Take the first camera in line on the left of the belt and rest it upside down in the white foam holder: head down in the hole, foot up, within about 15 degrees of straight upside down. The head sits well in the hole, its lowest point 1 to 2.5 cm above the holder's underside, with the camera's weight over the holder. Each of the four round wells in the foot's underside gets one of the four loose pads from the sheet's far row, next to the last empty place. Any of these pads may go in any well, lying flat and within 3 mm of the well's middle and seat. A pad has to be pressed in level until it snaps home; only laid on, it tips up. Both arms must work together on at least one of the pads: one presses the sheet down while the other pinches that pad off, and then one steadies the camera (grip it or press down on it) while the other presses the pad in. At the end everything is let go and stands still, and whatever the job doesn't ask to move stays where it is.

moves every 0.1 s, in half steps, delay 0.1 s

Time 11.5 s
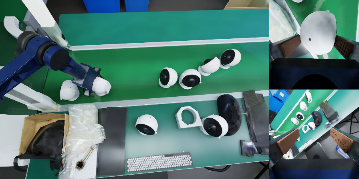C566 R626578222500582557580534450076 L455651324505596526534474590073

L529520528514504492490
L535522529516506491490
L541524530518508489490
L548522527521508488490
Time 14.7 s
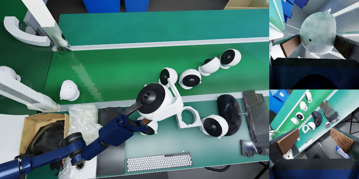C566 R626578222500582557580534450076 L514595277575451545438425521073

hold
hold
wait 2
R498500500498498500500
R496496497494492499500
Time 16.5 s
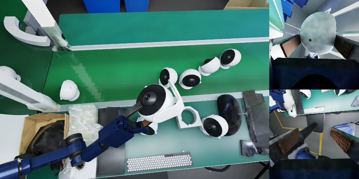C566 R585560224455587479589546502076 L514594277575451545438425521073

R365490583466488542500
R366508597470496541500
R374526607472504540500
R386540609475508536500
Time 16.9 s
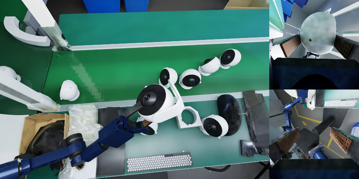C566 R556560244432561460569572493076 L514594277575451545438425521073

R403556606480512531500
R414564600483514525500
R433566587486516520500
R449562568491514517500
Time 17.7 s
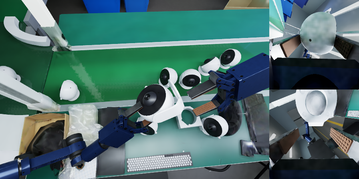C566 R533578273413535465545585473076 L514594277575451545438425521073

hold
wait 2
R494504501500506500484
R486506497498510498484
R487506495499510496489
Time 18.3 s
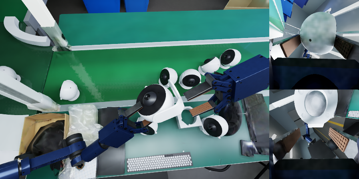C566 R531579272412535467545584470059 L514594277575451545438425521073

R488506498498510498500
R494504499498506500500
R494504499498506498500
R490504498498508498500
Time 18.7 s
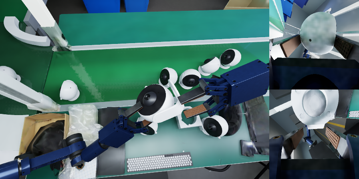C566 R529580272411537472545583467058 L514594277575451545438425521073

R491504496500506498500
R492504499
R492504499
R492504499
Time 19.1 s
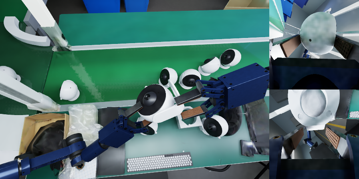C566 R527580271411537475544583466058 L514594277575451545438425521073

R494502499
R494502499
R494504499
R494504499
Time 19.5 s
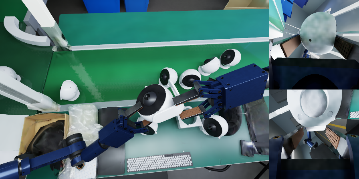C566 R526581271411537475544583466058 L514594277575451545438425521073

R496502499
R496502499
R496502499
R496502499
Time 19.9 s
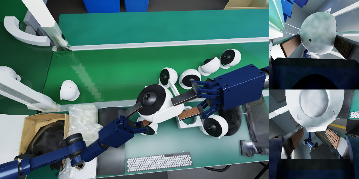C566 R525581271411537475544583466058 L514594277575451545438425521073

R494502499
R496502499
R496502499
R496502499
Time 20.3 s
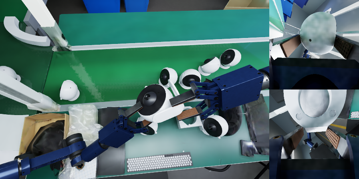C566 R524581271411537475544583466058 L514594277575451545438425521073

R496502499
R494504499
R496502499
R500500500500500500460
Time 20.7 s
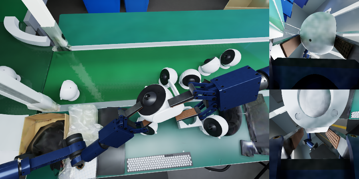C566 R523582271411537475544583466058 L514594277575451545438425521073

R500500500500500500460
R500502500500500500460
R500502500498502500460
R500500502500502500460
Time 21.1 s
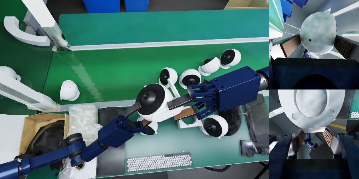C566 R523582270411538475545583466044 L514594277574450545437425521073

R500500500500500500460
hold
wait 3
L500500500500500500514
hold
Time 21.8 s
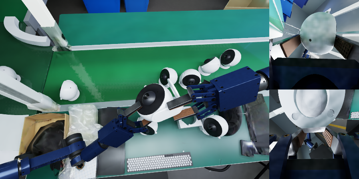C566 R523582271411538475544583466044 L514594277574450545437425521073

L500500500
hold
hold
hold
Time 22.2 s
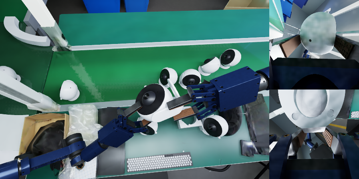C566 R523582270411538475544583466044 L514594277574450545437425520074

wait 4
L466522486
L404560450
L393566439
L446540474
L489510496
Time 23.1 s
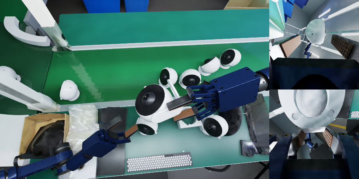C566 R523582270411538475545583466044 L498604269574451545438424520074

hold
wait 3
L500498502494500497500
L501496504487502494500
L503496507481506490500
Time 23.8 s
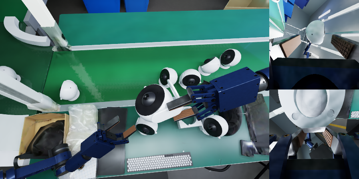C566 R523582270411538475545583466044 L497603269573451547436427524074

L501498508476506485500
L500498510471506482500
L504498513465510481500
L503498515461510479500
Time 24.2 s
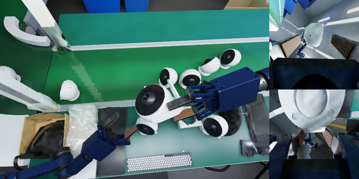C566 R523582270411538475545583466044 L498603271570453553430444543074

L504500513458510474500
L504504513454512471500
L504506513451514468500
L504508513447514466500
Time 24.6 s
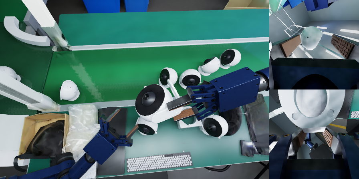C566 R523582270411538475545583466044 L498604275566458563426479564074

L506514511445512465500
L507518507444512463500
L507520503443514459500
L508524501439512458500
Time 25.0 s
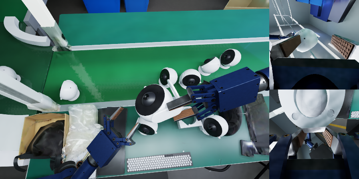C566 R523582270411538475545583466044 L500607277562469572435531569074

L511530498437512456500
L513532494437510454500
L514536488435510455500
L515536483435508453500
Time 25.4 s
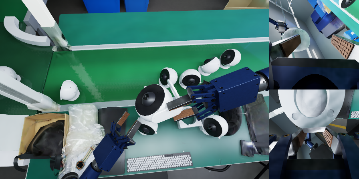C566 R523582270411538475545583466044 L502615276560486579460580545074

L516538479435506453500
L517542473435506453500
L518540467435504455500
L519540463435500457500
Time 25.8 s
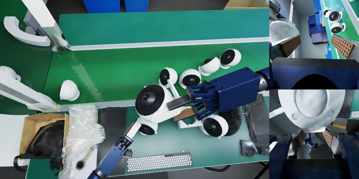C566 R523582270411538475545583466044 L505623271561502579491599505074

L520538457437500458500
L521536453441498458500
L519536451440496462500
L520534449441496465500
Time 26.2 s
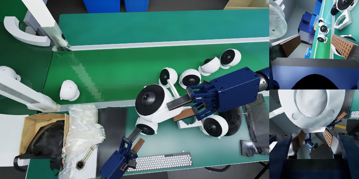C566 R523582270411538475545583466044 L509631262563519575523588458074

L520530447443496467500
L518526446449496470500
L516522448452494473500
L513522450453492477500
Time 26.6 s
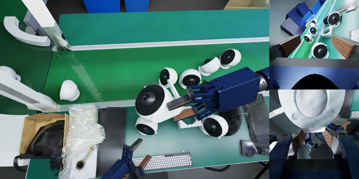C566 R523582270411538475545583466044 L514638249568534565546550426074

L513518450457494480500
L512514456465494481500
L511512463468494484500
L509510465472496489500
